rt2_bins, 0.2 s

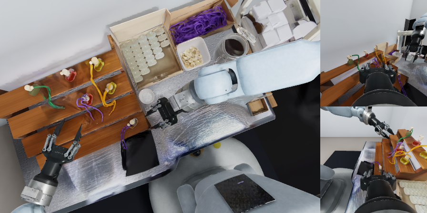R 320 142 192, -8 66 -74, 99 11 -1, 40. L 395 374 255, 76 -55 -33, -61 -78 -10, 54. Camera 281 113 1021, 9 -3 -100, -34 -94 0

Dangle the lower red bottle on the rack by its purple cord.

1 128 128 128 128 128 128 154 128 128 128 128 128 128 121
